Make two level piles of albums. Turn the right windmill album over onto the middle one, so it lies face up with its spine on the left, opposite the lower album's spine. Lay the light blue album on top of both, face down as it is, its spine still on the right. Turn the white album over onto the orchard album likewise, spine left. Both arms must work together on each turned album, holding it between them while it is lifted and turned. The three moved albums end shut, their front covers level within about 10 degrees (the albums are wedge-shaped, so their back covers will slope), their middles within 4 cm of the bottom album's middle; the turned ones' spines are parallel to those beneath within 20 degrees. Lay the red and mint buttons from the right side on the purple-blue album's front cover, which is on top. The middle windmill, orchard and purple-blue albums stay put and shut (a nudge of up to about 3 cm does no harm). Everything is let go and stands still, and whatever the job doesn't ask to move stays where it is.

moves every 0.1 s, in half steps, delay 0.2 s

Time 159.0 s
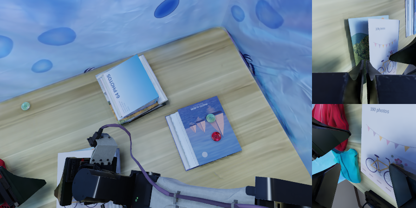C571 R448667251425562521565575509085 L427669254554557562572430502012

R529368508509504545500 L488450449509480522535
R520376510509504545500 L489466456504484518522
R506394510507502539500 L491486464501488512535
R499406511506502537500 L495496470500490509523
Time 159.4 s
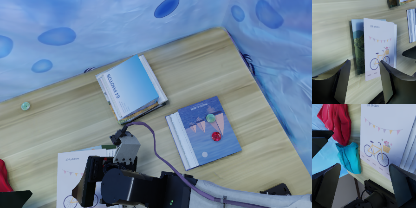C571 R461657251421557523560580509085 L422655247534559573583445506064

R487416509506502532500 L498506477498494504514
R479424505506500532500 L502514483
R473426504507500530500 L502518487
R471428503507500530500 L502520487
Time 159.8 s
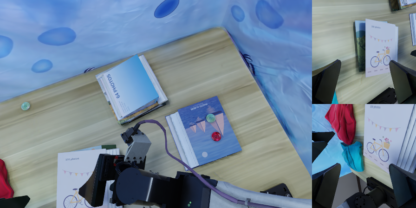C571 R464654252420554524558581509085 L421652245529559575585448508086

R469424504506500532500 L502520487
R469422504506500532500 L502520487
R470424502506500532500 L501516489
R471430503505500530500 L496510494
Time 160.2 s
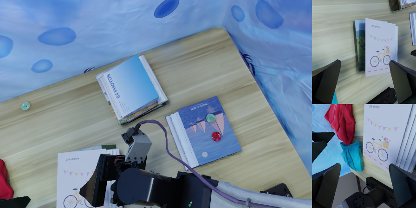C571 R464654252420554524558581509085 L422652244529559575585448509086

R473440504505500525500 L496506498
R478454504503500520500 L498504499
R480464503503500515500
R486472502501500512500
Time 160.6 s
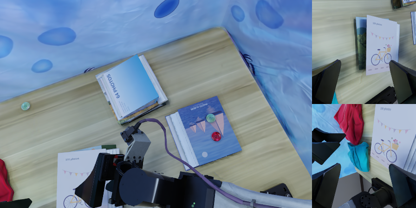C571 R463649252416548525551585510085 L422654243529560575585448510086

R490480502501500507500
R493486501
R496492500
hold
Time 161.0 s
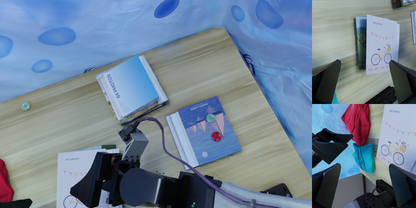C571 R461646252413543526547588511085 L422654243529560574585448510086

R500504500
R502506501
R502506501
R500506500
R501504498
R501504498
R500504500
R502504501
R502504501
R501506498
R501506498
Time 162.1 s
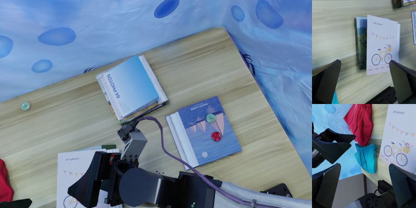C571 R460644252413542526546588511085 L422654243528560575585448510086

R508508520504494497500
R513510540509490496500
R537514577520476492500
R556520598527460491500
R580522599531448491500
R593524581535436493500
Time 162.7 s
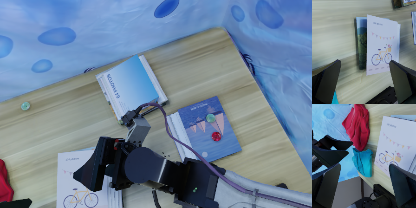C571 R465645267414542527548586517085 L422654243528560575585448510086

R603524557537430499495
R610520545538428504495
R612522532543430508494
R609522524546432512500
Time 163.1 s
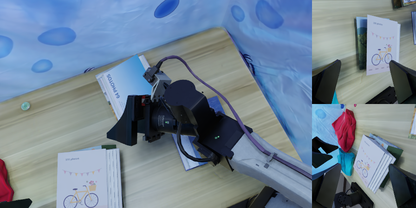C571 R482647288410540519544580540081 L422654243528560575585448510086

R596526513551438510500
R585528510554444509500
R567536505554450505495
R555544506552454500495
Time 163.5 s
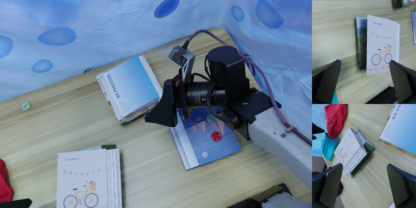C571 R499649298407535509532566568078 L422654243529560575585448510086

R544546511547456497495
R539544516541458494500
R537540519534458495500
R535538515529458497500
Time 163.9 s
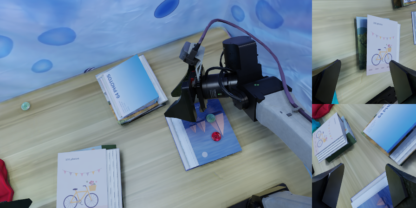C571 R506654304407537504522546586072 L422654243529560575585448510086

R531536514521456499500
R529536510514456503500
R525536513510456507493
R521536511506458510493
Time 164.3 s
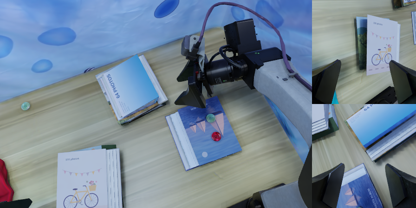C571 R511659314410543496508524597072 L422654243529560575585448510086

R513552522503460515491
R506566532502462519495
R484592532500466518492
R464610522499470515495
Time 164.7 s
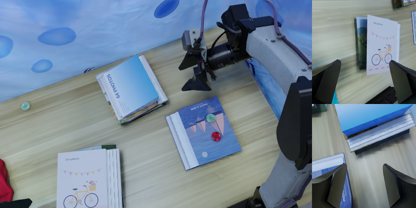C571 R515666325412545485488510599062 L422654243529560575585448510086

R431596499501472512495
R404578485506474510500
R409546472502482510500
R430528469495492509500
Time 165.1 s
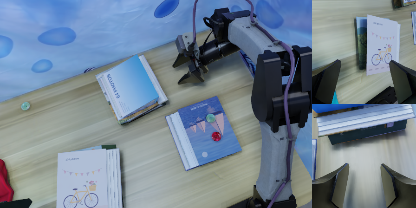C571 R508684333414544473471501596054 L422654243529560575585448510086

R469522473486502506500
R495522475478506504500
R502514474478506504500
R503510472478504504500
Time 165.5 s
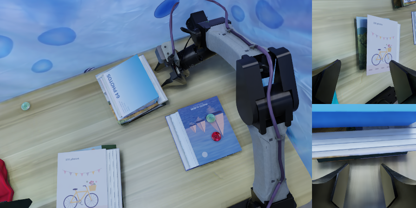C571 R499686333415545472465493593054 L422654243529560575585448510086

R503510468476504503500
R504510466476504503500
R505510469479502503500
R503504477483502503500
